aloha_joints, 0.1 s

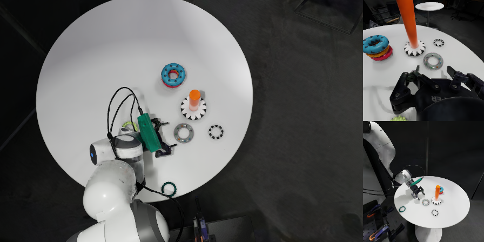R joints 19 38 -12 -120 -70 133 -28, 554 -85 45, 16 -77 -62, -98 -18 -3, 88. Camera 323 -88 1294, 21 -4 -98, -20 -98 -1
[0.329, 0.656, -0.205, -2.099, -1.229, 2.317, -0.482, 1.00]

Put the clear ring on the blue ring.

[0.327, 0.652, -0.195, -2.095, -1.196, 2.290, -0.524, 1.00]
